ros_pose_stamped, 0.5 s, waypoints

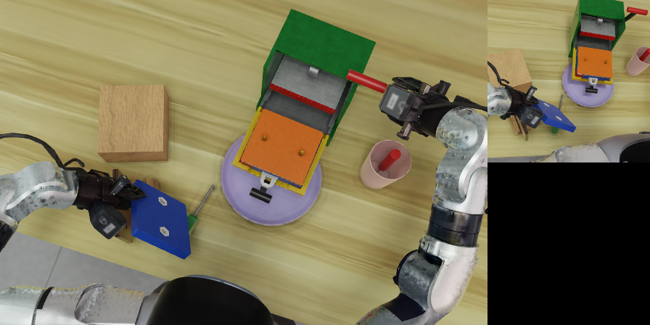R 421 -136 283, 49 53 -69, -84 8 -54, 33. L 172 201 153, 22 -55 -80, 70 -48 52, 16. Camera 73 -18 978, 25 8 -97, 31 -95 0
right_pose: {position: {x: 0.4207, y: -0.1363, z: 0.2831}, orientation: {x: -0.678, y: 0.621, z: -0.004, w: 0.393}}
right_gripper: {position: 0.0332}
left_pose: {position: {x: 0.1717, y: 0.2012, z: 0.1528}, orientation: {x: 0.861, y: 0.401, z: -0.016, w: 0.312}}
left_gripper: {position: 0.0159}

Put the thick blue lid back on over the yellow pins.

right_pose: {position: {x: 0.4208, y: -0.1365, z: 0.2829}, orientation: {x: -0.678, y: 0.621, z: -0.004, w: 0.394}}
right_gripper: {position: 0.0340}
left_pose: {position: {x: 0.1760, y: 0.1714, z: 0.1656}, orientation: {x: 0.689, y: 0.507, z: -0.244, w: 0.457}}
left_gripper: {position: 0.0000}
